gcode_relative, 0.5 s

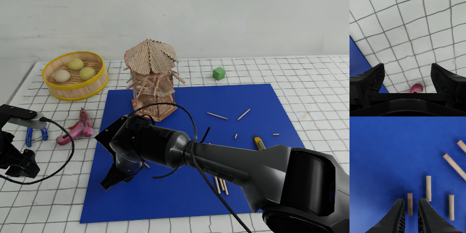R 292 177 24, 21 23 -95, 75 -66 0, 10. L 269 396 107, 11 -5 -99, 31 95 -2, 70. Camera 27 60 535, 66 -2 -75, -3 -100 0

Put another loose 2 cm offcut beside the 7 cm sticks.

T1 G91 G1 X-1.5 Y-26.6 Z28.9 A-1.4 B0.9 C-2.3 S11.0
T2 G91 G1 X0.0 Y0.0 Z0.0 A0.0 B0.0 C0.0 S69.6
